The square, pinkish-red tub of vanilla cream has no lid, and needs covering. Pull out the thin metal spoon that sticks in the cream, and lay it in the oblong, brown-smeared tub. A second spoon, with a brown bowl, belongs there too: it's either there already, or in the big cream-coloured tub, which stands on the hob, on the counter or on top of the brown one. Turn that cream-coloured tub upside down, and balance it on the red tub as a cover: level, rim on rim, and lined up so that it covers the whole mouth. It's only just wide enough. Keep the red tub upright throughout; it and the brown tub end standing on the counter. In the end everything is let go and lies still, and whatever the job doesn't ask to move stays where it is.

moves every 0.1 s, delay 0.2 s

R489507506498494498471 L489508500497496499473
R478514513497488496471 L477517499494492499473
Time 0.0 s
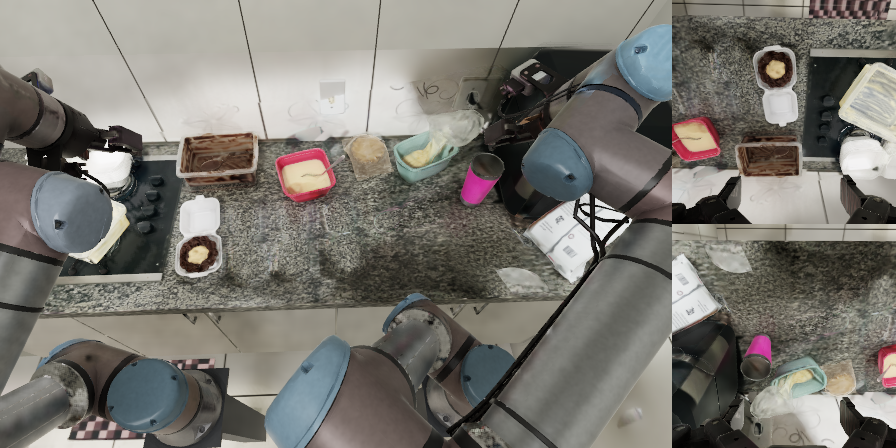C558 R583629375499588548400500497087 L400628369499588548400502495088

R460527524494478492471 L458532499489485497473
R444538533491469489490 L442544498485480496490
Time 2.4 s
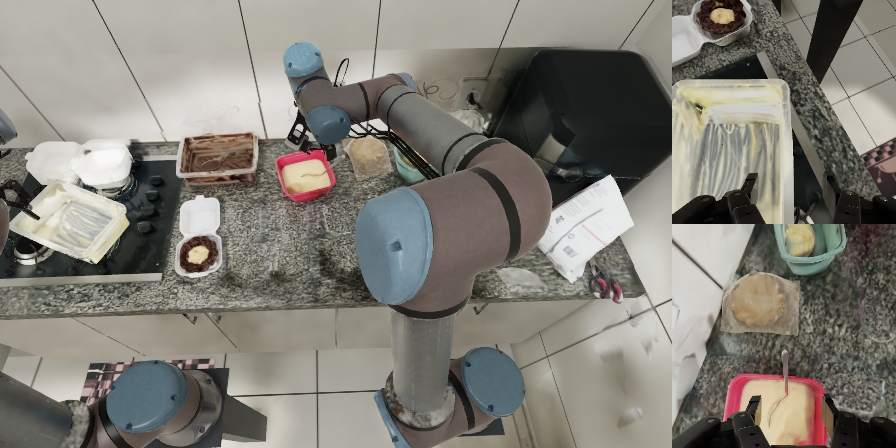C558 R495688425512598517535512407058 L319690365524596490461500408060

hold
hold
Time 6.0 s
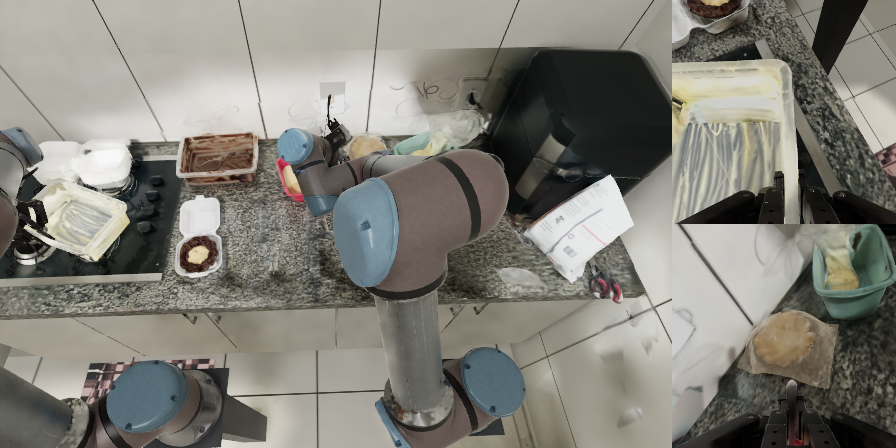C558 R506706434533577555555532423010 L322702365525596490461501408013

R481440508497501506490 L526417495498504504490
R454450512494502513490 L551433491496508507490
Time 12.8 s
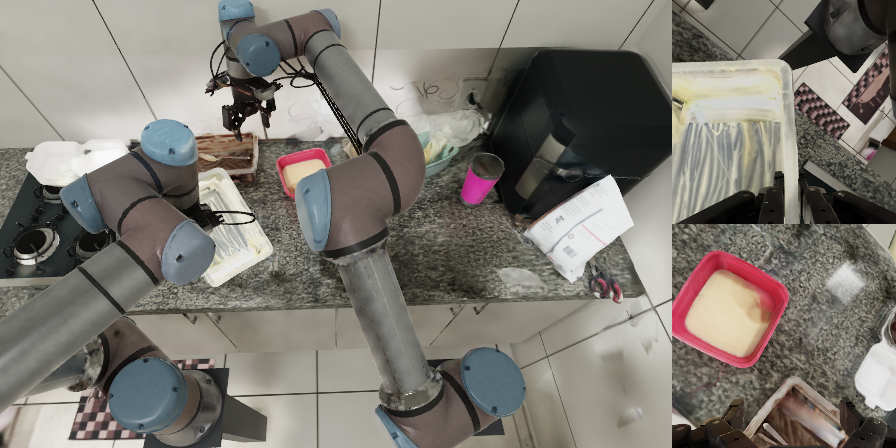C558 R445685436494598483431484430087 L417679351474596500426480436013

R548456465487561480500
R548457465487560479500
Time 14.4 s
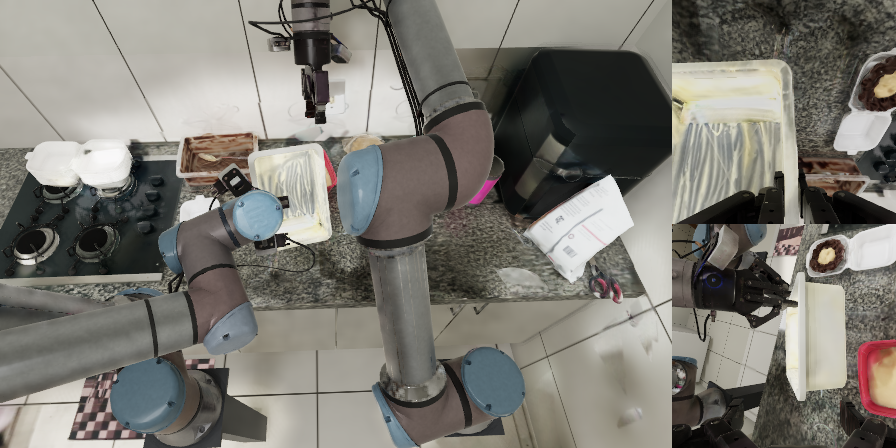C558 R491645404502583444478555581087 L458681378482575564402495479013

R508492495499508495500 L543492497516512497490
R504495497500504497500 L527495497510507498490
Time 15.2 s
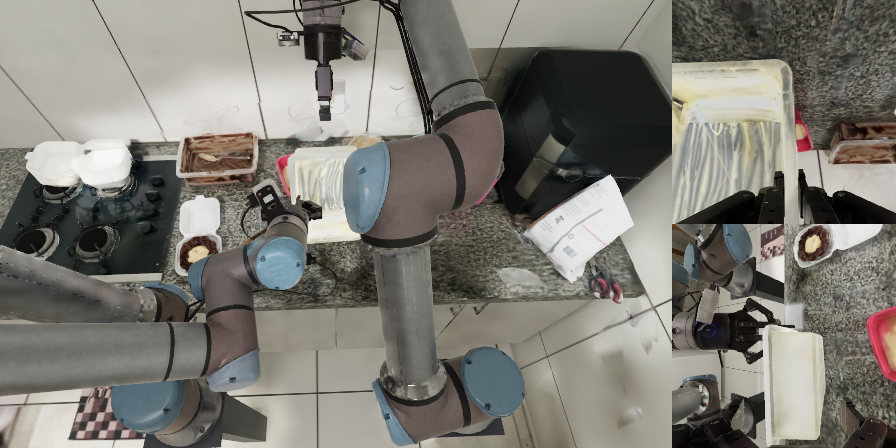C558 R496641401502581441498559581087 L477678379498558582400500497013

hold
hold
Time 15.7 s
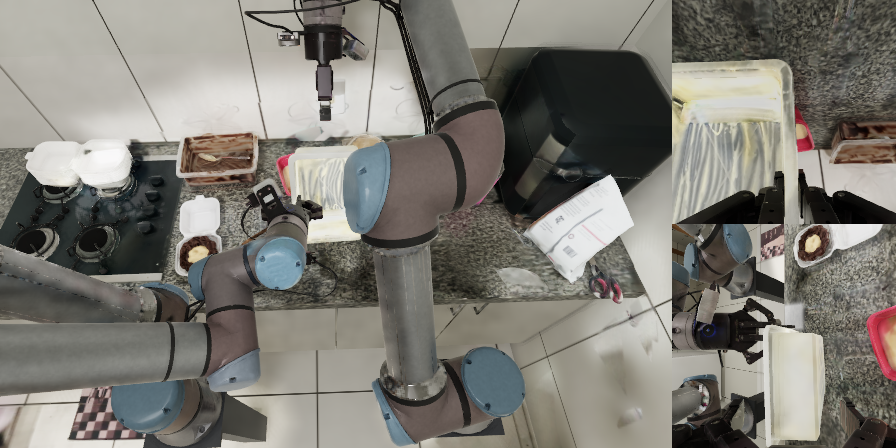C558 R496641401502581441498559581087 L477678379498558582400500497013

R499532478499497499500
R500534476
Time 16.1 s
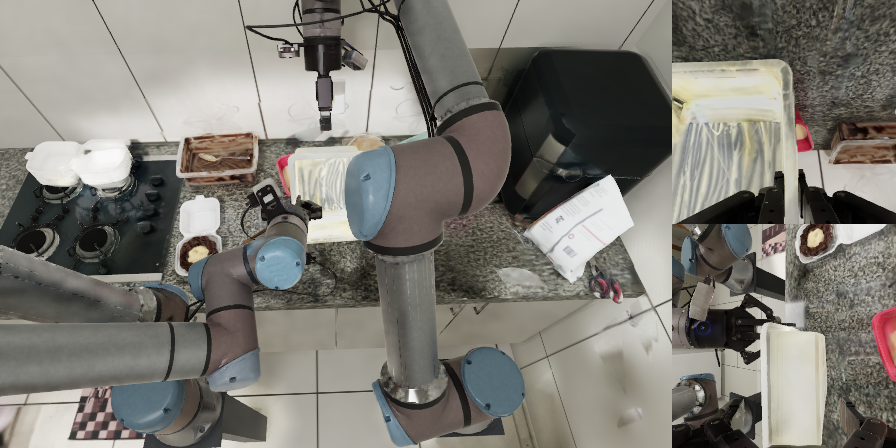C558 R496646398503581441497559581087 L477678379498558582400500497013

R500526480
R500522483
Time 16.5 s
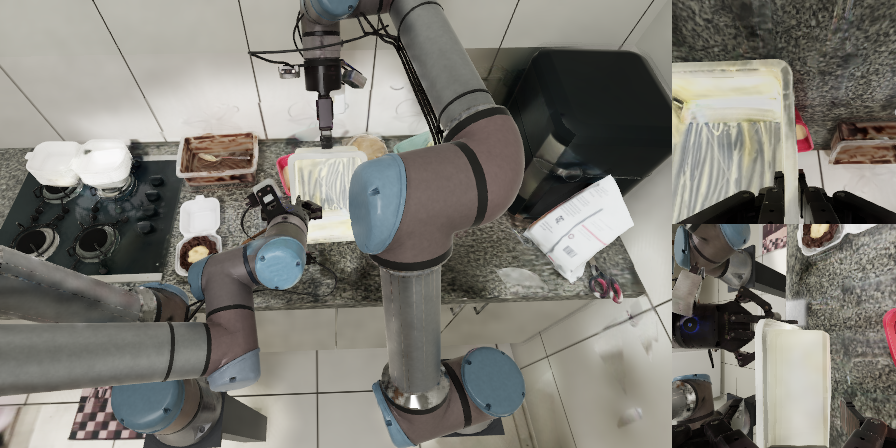C558 R496654393504580441496559580087 L477678379498558582400500497013

R499509493500500500460
R499505496500500500460
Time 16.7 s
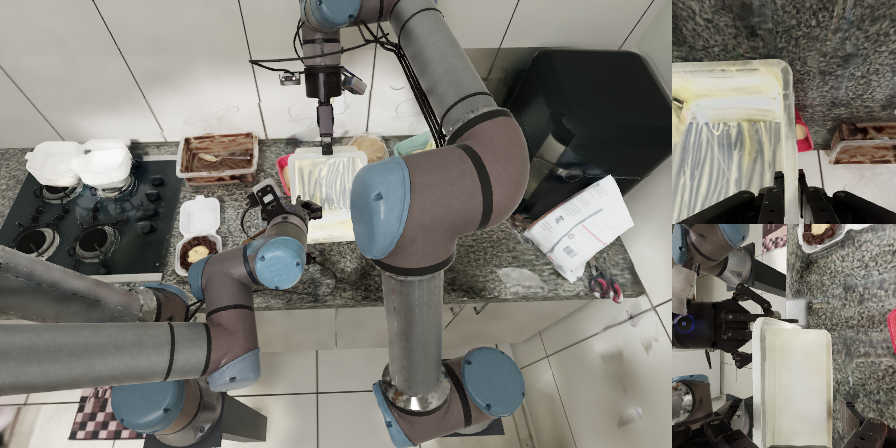C558 R496656391504580441496559580087 L477678379498558582400500497013

R499503498
R499501498500500500460
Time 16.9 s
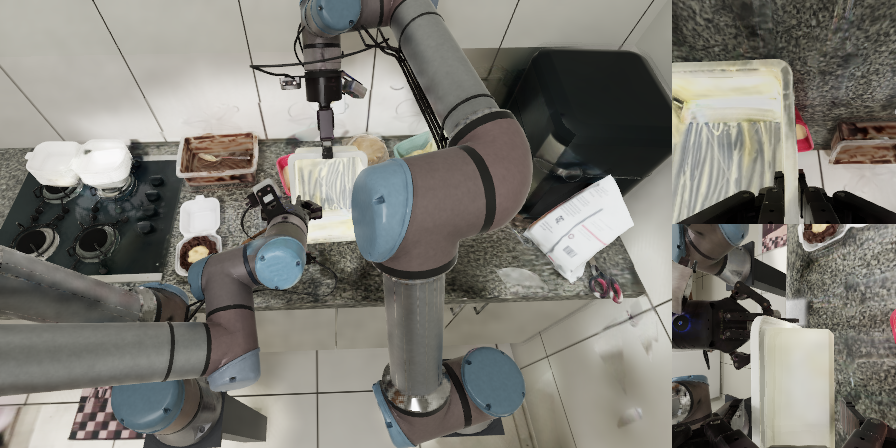C558 R497657390504580441496559580080 L477678379498558582400500497013

R499501498500500500460
R498501498499500500460
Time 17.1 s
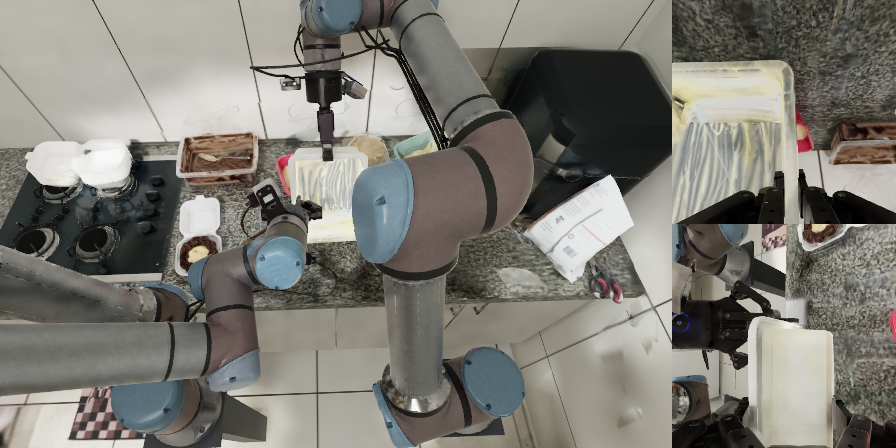C558 R497657390504581441496559581074 L477678379498558581400500497013

R498501498
R498501499
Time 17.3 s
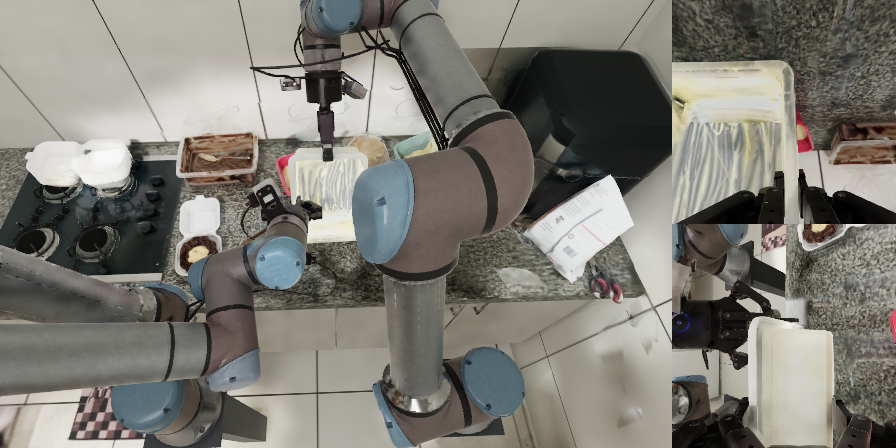C558 R497657390504581441496559581074 L477678379498558581400500497013

R498501499
R498501499
R498501499
R498501498
R498501498
R498501498
R498501498
R498501498
R498501498
R498501498
R498501498 L501500500501500500529
R498501498 L501499500501500500529
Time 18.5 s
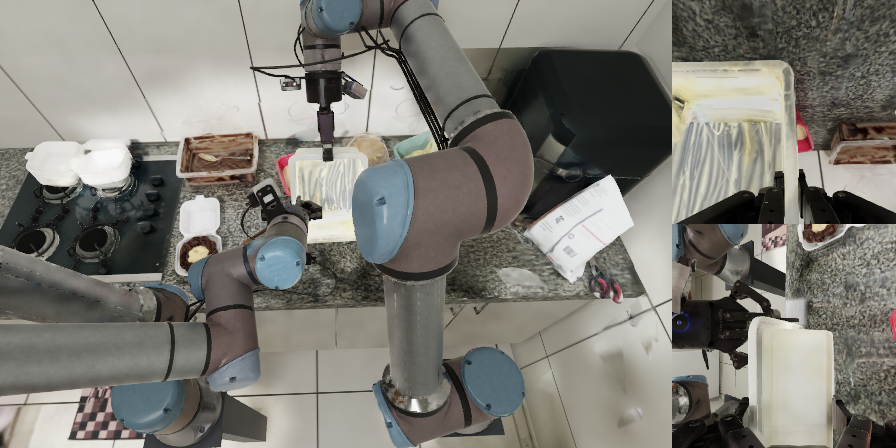C558 R497657390504581441496559581074 L477678379498558581400500497013

R498501498 L501499500501500500529
R498501499 L500499500501500500529
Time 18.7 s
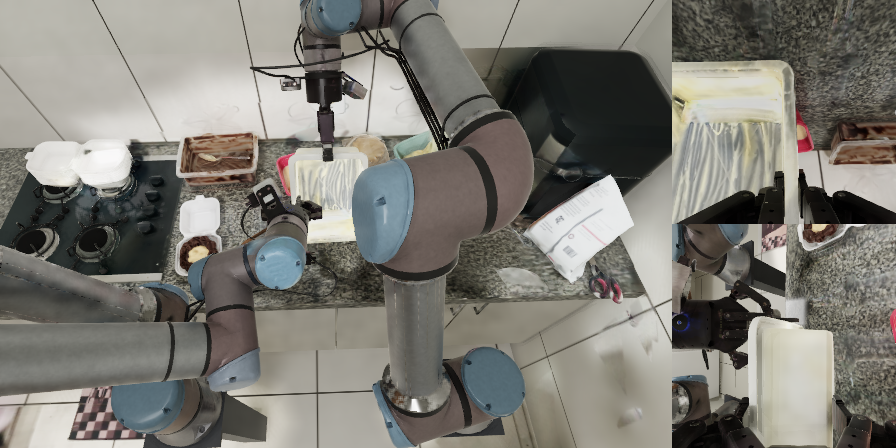C558 R497657390504581441496559581074 L477678379498558581400500497013

L500500499500500501524
L499501499500500501507
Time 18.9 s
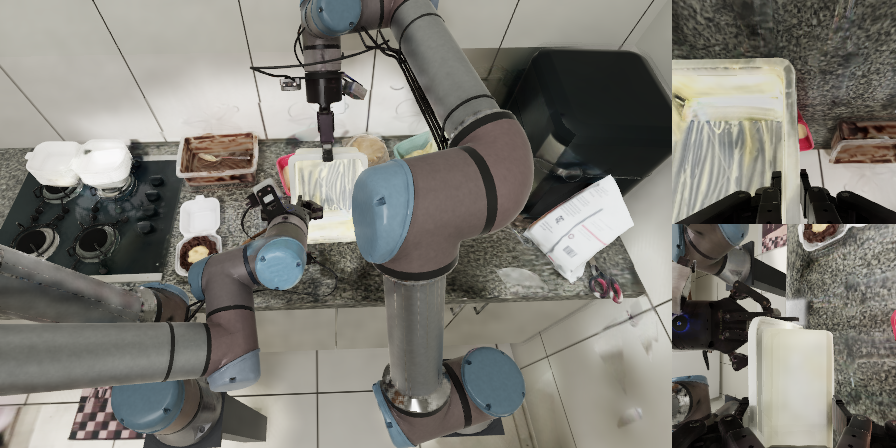C558 R497657389504580441496559580074 L477678379498557582400501497027

L499493488
L500485477
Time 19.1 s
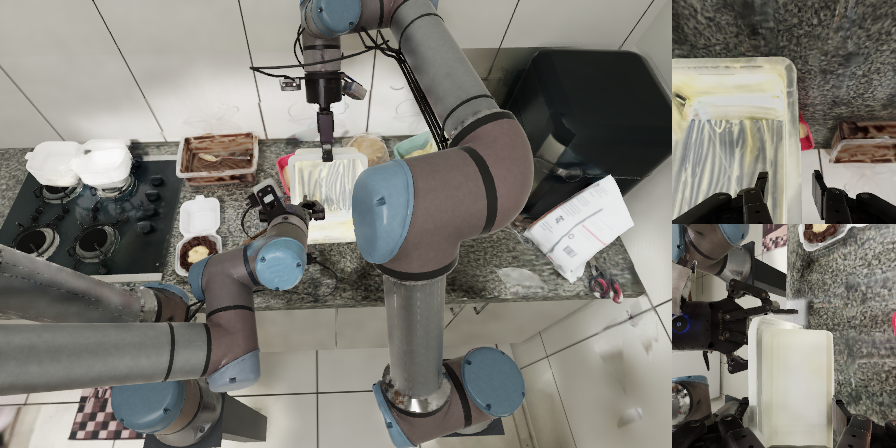C558 R497658389504580441496559580074 L477678379498557582400501497042

L499471458499498499500
L498460442498497499500
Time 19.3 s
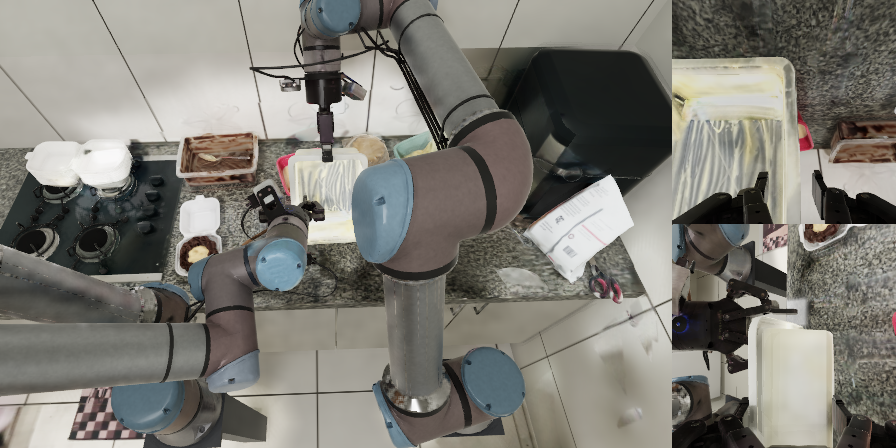C558 R496658389504580440496560580074 L477677378498557582400500497042

L489458437492485494500
L480460438487474490500
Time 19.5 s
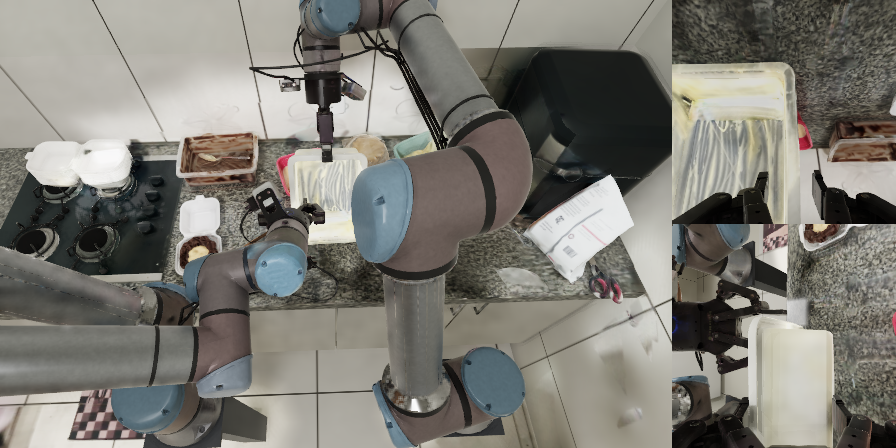C558 R496658389504580440496560580074 L477675374497558582400500497042

L471472452482463486500
L465483466479454484500
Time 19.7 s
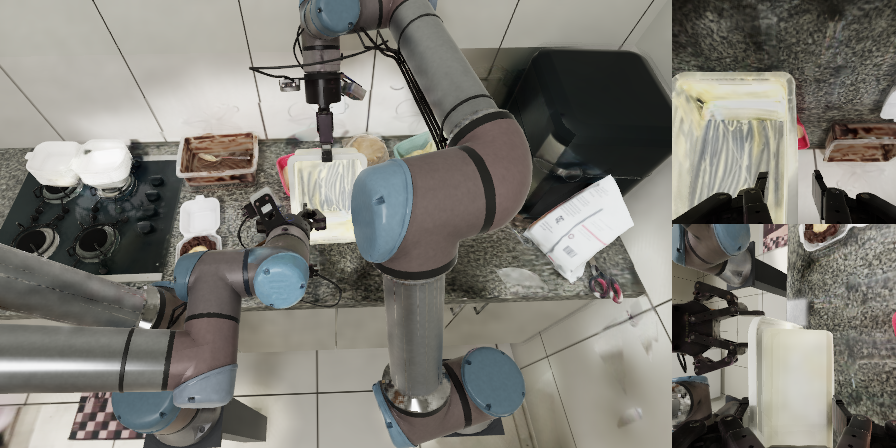C558 R496658389504580440496560580074 L477670366495560580400502493042

L464494480478449483500
L465503490478446482500
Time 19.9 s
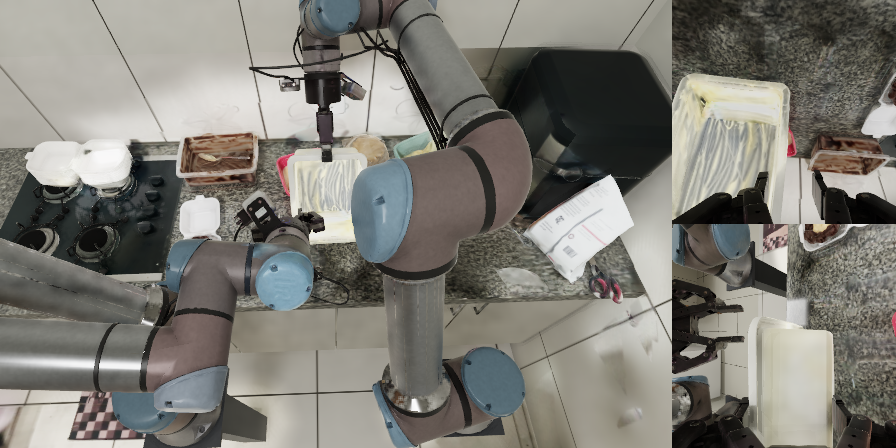C558 R496658389504580440496560580074 L476667361491564577401505484042

L469509498480444483500
L472512503481443483500
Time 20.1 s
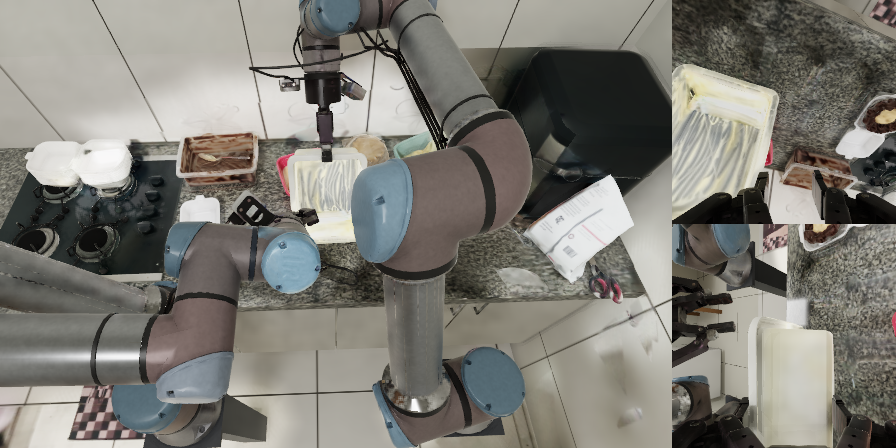C558 R496658389504580440496560580074 L470665357479573565409510459042

L475514508482442484500
L477515512483441484500
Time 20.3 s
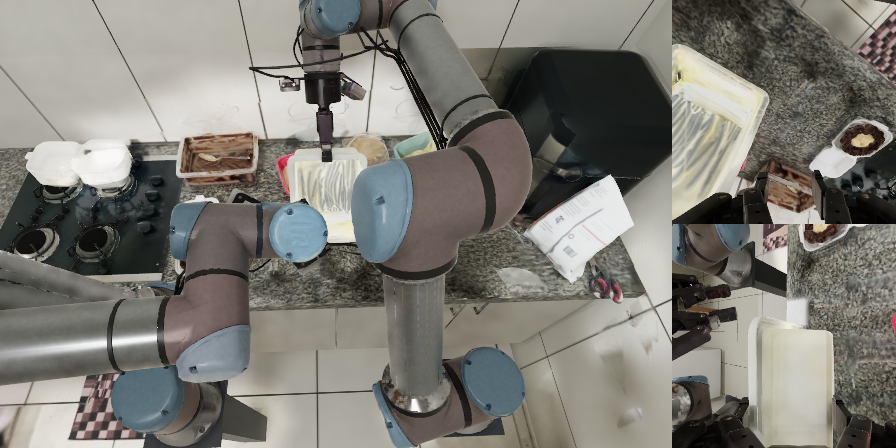C558 R496658389504580440496560580074 L466666356471580553422512439042

L480515516484441485500
L481516519484440486500
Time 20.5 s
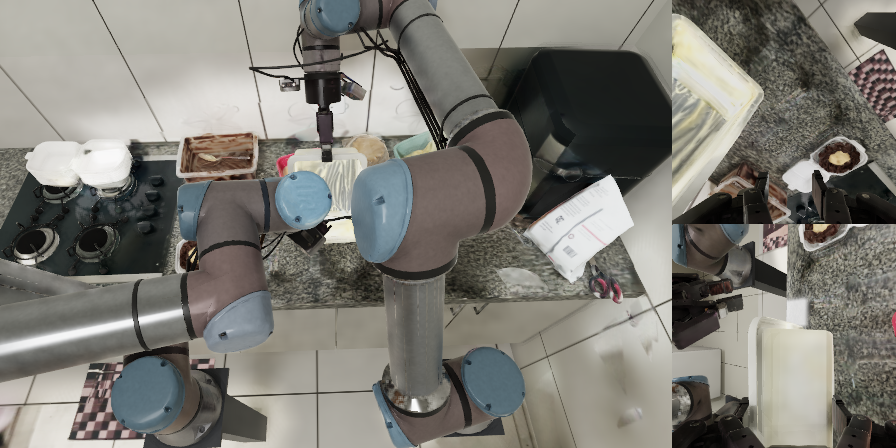C558 R496658389504580440496560580074 L463667357466586539440512421042

L483516522485440487500
L484515525485440488500
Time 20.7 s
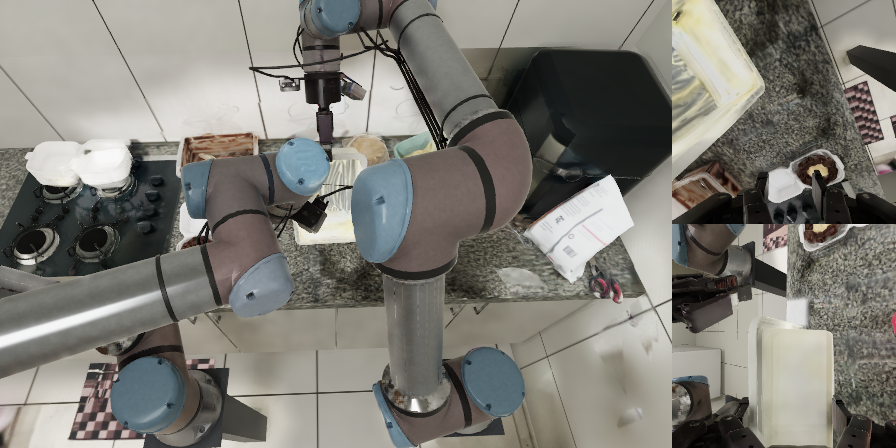C558 R496658389504580440496560580074 L460669358463590524462509408042

L484515529485439489500
L485514533485439490500
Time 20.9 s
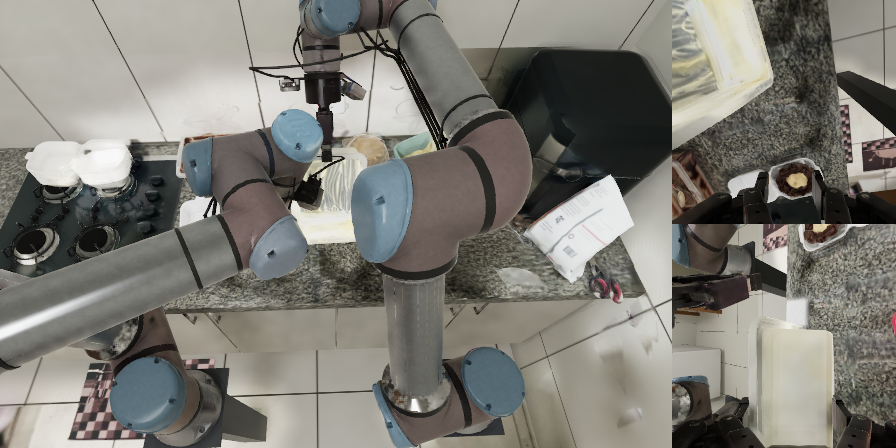C558 R496658389504580440496560580074 L458671361464593509486504401042

L485513537485439491500
L484513541485439492500
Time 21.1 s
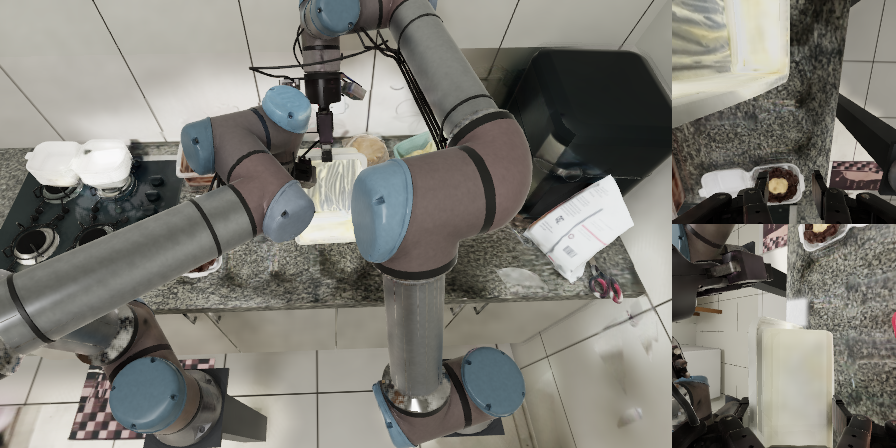C558 R496658389504580440496560580074 L456673364468595495511498401042

L483512545485440492500
L481512549484440493500
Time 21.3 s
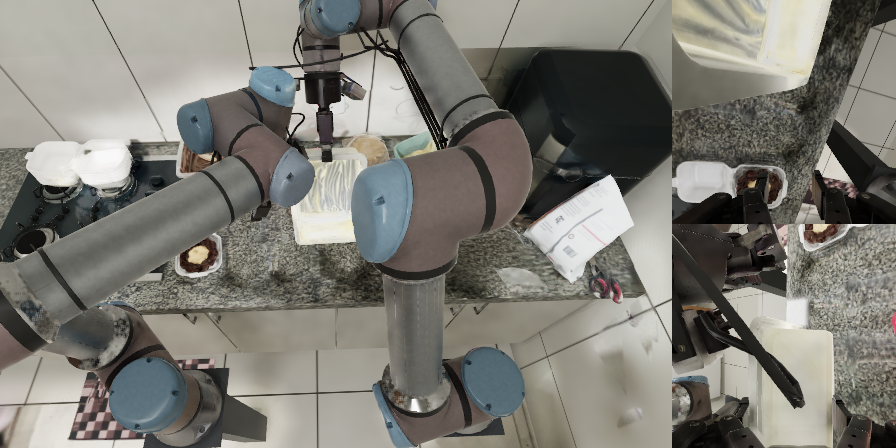C558 R496658389504580440496560580074 L454674367473595485530493405042

L479511553483440493500
L477511557482440494500
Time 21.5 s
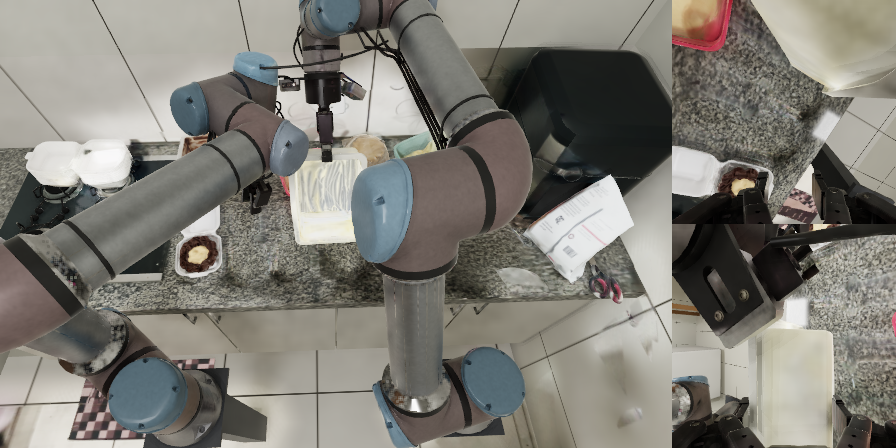C558 R496658389504580440496560580074 L452676371482595473552486416042

L474510561482440494500
L470510565481440494500
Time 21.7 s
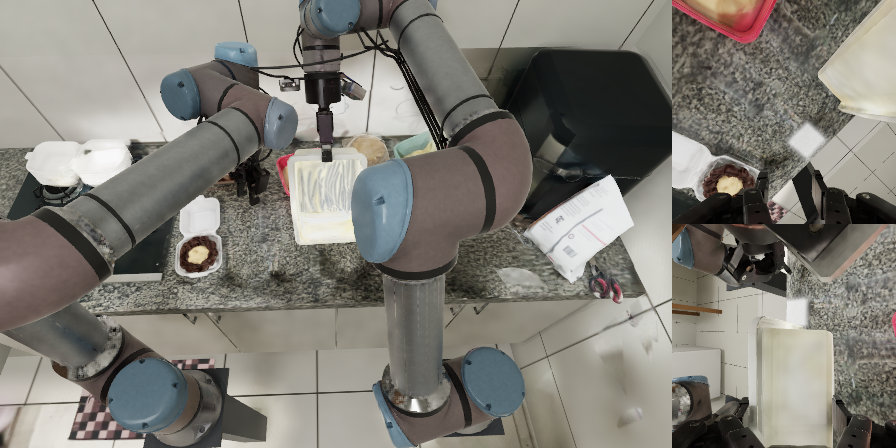C558 R496658389504580440496560580074 L449677379496592462575478438042

R500490501508499500490 L465510569480440494500
R499480503516497501490 L461509572479441494500
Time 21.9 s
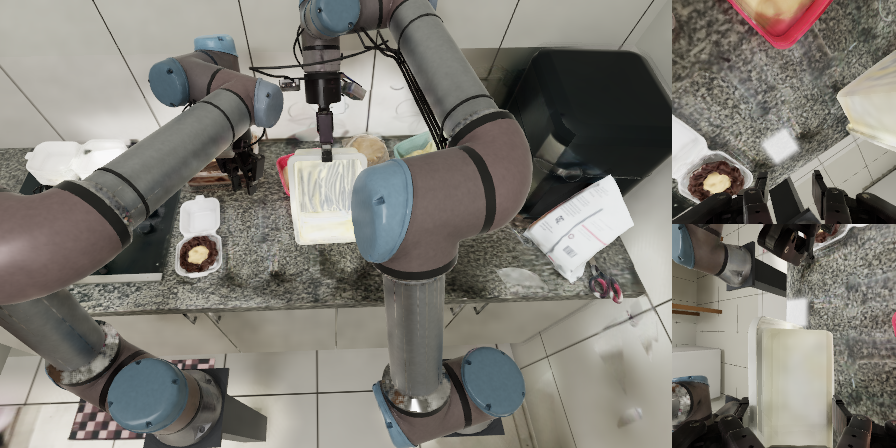C558 R496658389504580440496560580074 L447678384505590457585473454042

R498474507529495502490 L457509572479443494500
R495471511539493503490 L454509571479446494500
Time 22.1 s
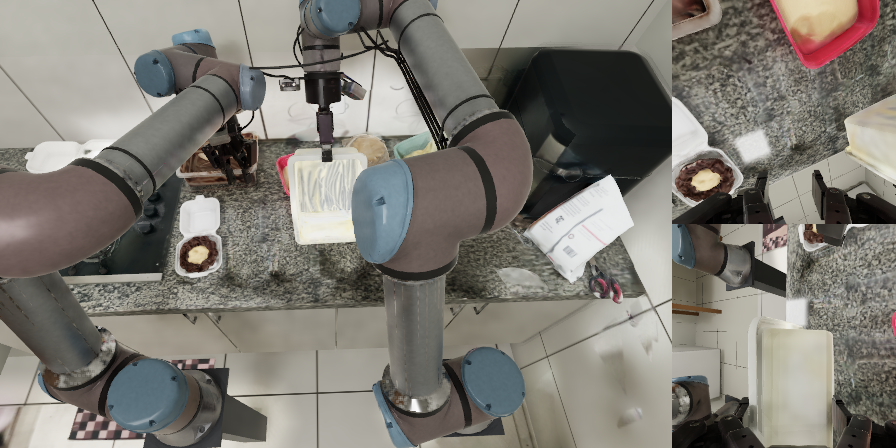C558 R496657390504581442496558581074 L443679393522585452593467485042

R494478516548492504490 L458508561482455494500
R492484519554491506490 L463506552485463495500
